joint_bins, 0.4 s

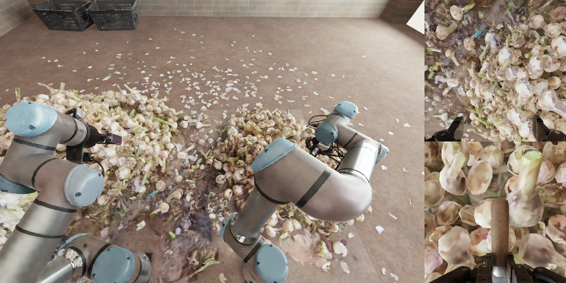R joints 43 -77 97 -109 -90 -12, 479 -596 177, 0 -1 -100, 57 82 0, 21. L joints 71 -127 113 -103 -81 -16, 371 325 416, 49 -1 -87, 1 100 -1, 88. Camera -67 -54 964, 63 -2 -78, -2 -100 1

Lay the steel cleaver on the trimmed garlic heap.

128 128 128 128 128 128 129 128 128 128 128 128 128 255
